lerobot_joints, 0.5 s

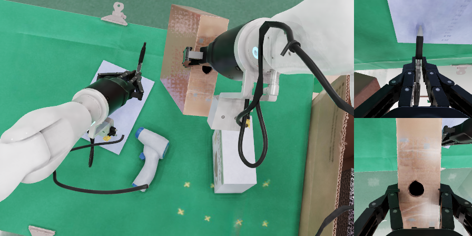R joints 118 -75 -82 48 -89 -73 -68, 584 -48 283, 30 32 -90, -20 94 27, 47. L joints -74 74 77 -58 160 37 35, 630 112 56, 65 -13 -75, 20 98 0, 10. Camera 283 -66 895, 29 6 -95, 21 -98 0
{"right_j1.pos": 117.8, "right_j2.pos": -75.4, "right_j3.pos": -81.9, "right_j4.pos": 47.9, "right_j5.pos": -88.6, "right_j6.pos": -73.3, "right_j7.pos": -67.5, "right_grip.pos": 47, "left_j1.pos": -73.8, "left_j2.pos": 73.7, "left_j3.pos": 77.2, "left_j4.pos": -58.0, "left_j5.pos": 160.2, "left_j6.pos": 37.2, "left_j7.pos": 34.6, "left_grip.pos": 10}

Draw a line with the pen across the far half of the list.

{"right_j1.pos": 119.2, "right_j2.pos": -76.5, "right_j3.pos": -82.7, "right_j4.pos": 49.7, "right_j5.pos": -89.3, "right_j6.pos": -75.6, "right_j7.pos": -106.4, "right_grip.pos": 1, "left_j1.pos": -77.0, "left_j2.pos": 68.6, "left_j3.pos": 70.3, "left_j4.pos": -69.4, "left_j5.pos": 144.1, "left_j6.pos": 51.0, "left_j7.pos": 26.8, "left_grip.pos": 0}
